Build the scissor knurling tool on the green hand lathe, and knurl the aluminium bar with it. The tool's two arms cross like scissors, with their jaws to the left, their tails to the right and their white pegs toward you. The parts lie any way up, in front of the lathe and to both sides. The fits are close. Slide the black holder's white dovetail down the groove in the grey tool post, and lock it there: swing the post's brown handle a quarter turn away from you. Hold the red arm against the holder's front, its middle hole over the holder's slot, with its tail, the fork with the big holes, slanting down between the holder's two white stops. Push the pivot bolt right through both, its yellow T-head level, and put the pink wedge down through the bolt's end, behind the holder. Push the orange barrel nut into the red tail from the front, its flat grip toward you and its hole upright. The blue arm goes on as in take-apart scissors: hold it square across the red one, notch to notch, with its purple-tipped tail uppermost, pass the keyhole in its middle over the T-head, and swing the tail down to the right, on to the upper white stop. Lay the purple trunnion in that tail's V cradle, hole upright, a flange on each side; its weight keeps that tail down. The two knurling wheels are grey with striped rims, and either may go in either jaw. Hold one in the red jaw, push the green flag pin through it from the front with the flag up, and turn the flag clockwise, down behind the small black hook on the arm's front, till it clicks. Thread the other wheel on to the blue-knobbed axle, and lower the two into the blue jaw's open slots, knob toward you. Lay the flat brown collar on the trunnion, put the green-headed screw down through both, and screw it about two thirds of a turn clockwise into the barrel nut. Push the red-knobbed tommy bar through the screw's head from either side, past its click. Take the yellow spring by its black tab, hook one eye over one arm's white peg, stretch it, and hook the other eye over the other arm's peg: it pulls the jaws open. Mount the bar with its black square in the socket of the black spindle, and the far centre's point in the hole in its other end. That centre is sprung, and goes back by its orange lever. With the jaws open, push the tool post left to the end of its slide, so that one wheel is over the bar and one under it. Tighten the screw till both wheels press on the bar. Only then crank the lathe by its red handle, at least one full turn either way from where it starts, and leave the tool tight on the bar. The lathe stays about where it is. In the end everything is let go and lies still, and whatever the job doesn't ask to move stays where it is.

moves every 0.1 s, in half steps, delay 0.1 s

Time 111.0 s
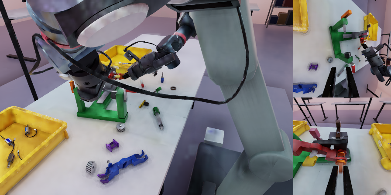C532 R468609474417553518523504597009e555551511 L457582394498578562531442575019e483496307

R494500500
hold
R496500502
R494498502
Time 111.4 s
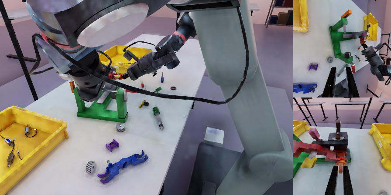C532 R467609474417553518523504597009e555551511 L457582394498578562531442575019e483496307

R494498502
R500500500
hold
hold
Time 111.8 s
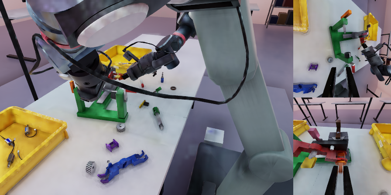C532 R467610474417553518523504597009e555551511 L457582394498578562531442575019e483496307

hold
R498502500500496502491
R498502502502494504491
R496502502
R496500502
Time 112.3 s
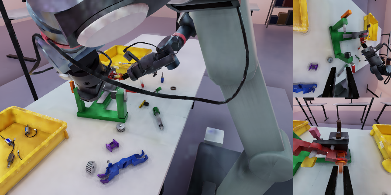C532 R467610474416552516521503598009e555551511 L457582394498578562531442575019e483496307

R496500502
R496500500
R494500500
R496500502
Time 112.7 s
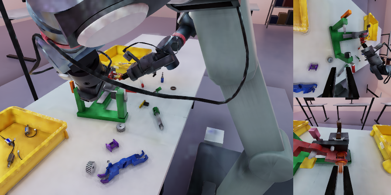C532 R467610474416551516521503598009e555550511 L457582394498578562531442575019e483496307

R500500500
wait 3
R500500500500500500514
R500500500500500500508
R500502500500500500505
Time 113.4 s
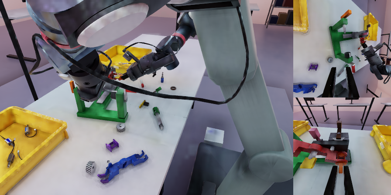C532 R466610474416551516521503598015e555551511 L457582394498578562531442575019e483496307

hold
hold
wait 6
R518490498 L502506488496496494500
R536478493 L504514478492492490500
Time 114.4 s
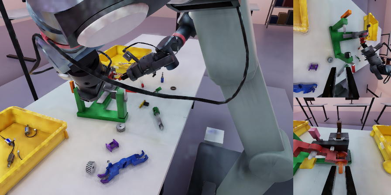C532 R467610474416551516521503598017e555550512 L457582394498579562530442575019e483496307

R540474513492500492500 L505526462488486484500
R537472533484498486500 L507532450486482480500
R529462553480498484500 L509536444484480478506
R527460558474498482500 L509538442484480478506
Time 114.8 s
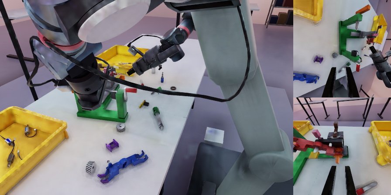C532 R475605477420559510520511597017e560542520 L458587386502584555515446583021e483495307

R523450556474498482500 L509538442484478476505
R527444552476496480500 L511538442484478476500
R527440546476496482500 L511538444484478476500
R529438545476498482500e531376527 L511538444484478476500
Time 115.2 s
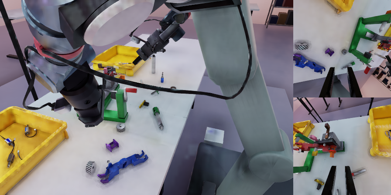C532 R482596487430571494521529593017e565519532 L460595374509589545492456589027e484496307

R531440543476496482500 L507536446486480478506
R529440545476496482500 L507536446486480478506
R533450547476498480500 L509536446484478476505
R533456549476500482500 L509536448484478476500
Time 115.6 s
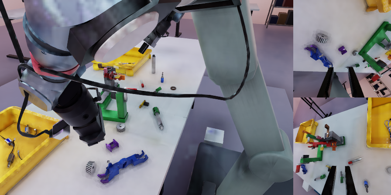C532 R490585494442578477524543587017e570495535 L462603361519592536471470591032e484501306

R543474545472500483500e526444490 L507536448486478478500
R545482547470502483500e526460490 L509536448486478478500
R537480543470504487500e524468492 L505522472492488488500
R535480541468504489500e522474492 L504520476492490488505
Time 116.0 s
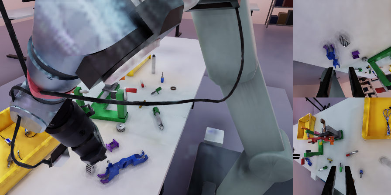C532 R497584499452582469527547584017e572487534 L464611351528591529454486588034e484507306

R535484539468504491500e518480494 L505526460488484482505
R523482530472504497500e514486496 L505526462490484484500
R508480520478504500500e510490496 L504518476492488488500
R500484514488504502500 L500508490496494494500
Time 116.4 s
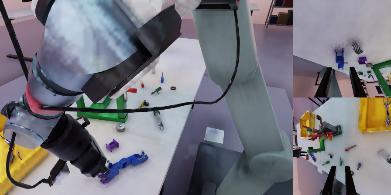C532 R502583503457581460531555578017e574485533 L465615343535590526445498583038e484512307

R500496508
hold
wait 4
L508518506
L516538510
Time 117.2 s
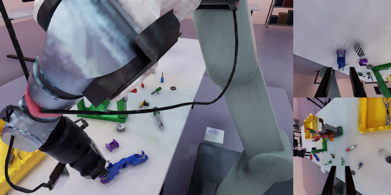C532 R502582504456579458531557576017e575484533 L466617343536590525444500583038e484514308

L520544512
L516542514
L512536512
L512528508500502502500
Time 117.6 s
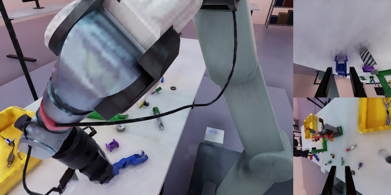C532 R502582504456579458531557576017e575484533 L469625345536590525444500583038e485520309

L506514504
L504504502
L500502498500500500461
L500502498500500500461
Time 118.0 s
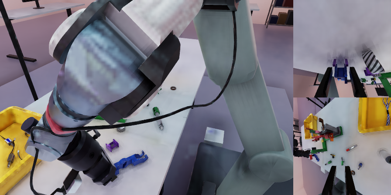C532 R502582504456579458531557576017e575484533 L470628346536590525444499583033e485522310

L500500500500500500473
L500500500500500500473
L500500500500500500473
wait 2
L500484500
L500468500
L498460498
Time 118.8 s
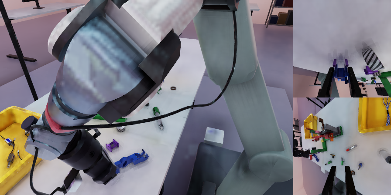C532 R502582504456579458531557576017e575484533 L470626346536590525445499583028e485521309

L498462498
L498478498
L498492498
hold
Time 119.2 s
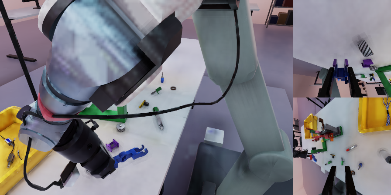C532 R502582504456579458531557576017e575484533 L470620346536590525445499583028e485515308

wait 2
L496488520504504502490
L493476540506508504490
L483462566512512508490
L482452582516516512490
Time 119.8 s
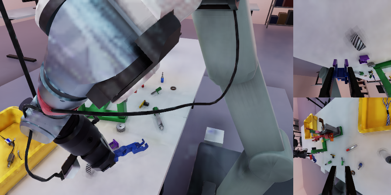C532 R502582504456579458531557576017e575484533 L470616352536590527448495585028e484514308

L480446592518520512490
L480444594518520512490
L480442596518520514490
L484440596518522514490
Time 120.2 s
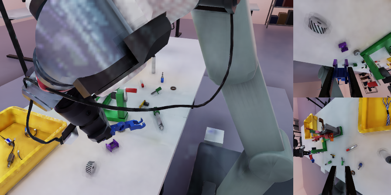C532 R502582504456579458531557576017e575484533 L466605371532589534461480590028e481513310

L488436596518522514490
L492434594518522514490
L496430590518522516490
L500426590518522516490
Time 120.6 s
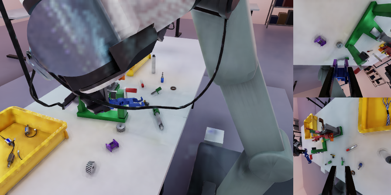C532 R502582504456579458531557576017e575484533 L464592390529587540478465591028e477513313

L504424586518524518490e480518524
L506424586520524518490e480520526
L514422582520524518490
L519418576518526520490
